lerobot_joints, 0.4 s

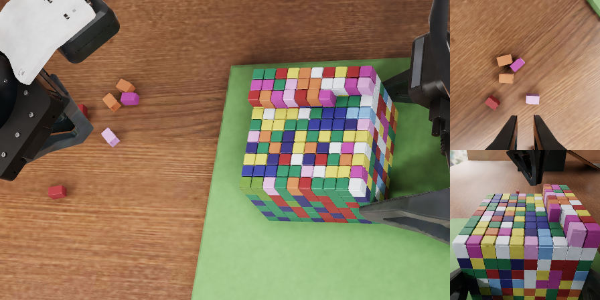R joints 15 135 48 58 -74 -28, 326 10 28, -2 99 -14, 100 2 0, 81. L joints 3 101 56 -32 10 41, 339 243 39, 23 -17 -96, -63 -78 -2, 13. Camera 25 -203 698, 37 41 -83, 18 -91 -37
{"right_j1.pos": 15.4, "right_j2.pos": 134.8, "right_j3.pos": 47.8, "right_j4.pos": 57.9, "right_j5.pos": -74.1, "right_j6.pos": -28.4, "right_grip.pos": 85, "left_j1.pos": 3.5, "left_j2.pos": 100.5, "left_j3.pos": 56.0, "left_j4.pos": -32.2, "left_j5.pos": 10.4, "left_j6.pos": 41.3, "left_grip.pos": 14}

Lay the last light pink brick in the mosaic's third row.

{"right_j1.pos": 15.4, "right_j2.pos": 134.8, "right_j3.pos": 47.8, "right_j4.pos": 57.9, "right_j5.pos": -74.1, "right_j6.pos": -28.4, "right_grip.pos": 83, "left_j1.pos": -1.4, "left_j2.pos": 108.5, "left_j3.pos": 67.8, "left_j4.pos": -44.7, "left_j5.pos": 2.4, "left_j6.pos": 30.4, "left_grip.pos": 14}
